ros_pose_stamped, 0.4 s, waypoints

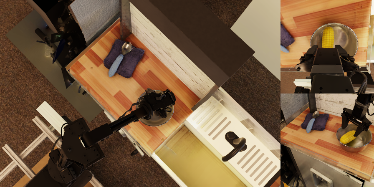R 311 -53 65, -7 19 -98, -22 -96 -17, 44. Camera 169 -146 1163, 12 13 -98, 70 -71 0
pose: {position: {x: 0.3105, y: -0.0534, z: 0.0650}, orientation: {x: -0.989, y: 0.107, z: 0.047, w: 0.091}}
gripper: {position: 0.0436}

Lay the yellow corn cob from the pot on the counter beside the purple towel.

pose: {position: {x: 0.3084, y: -0.0529, z: 0.0348}, orientation: {x: -0.988, y: 0.107, z: 0.056, w: 0.092}}
gripper: {position: 0.0438}
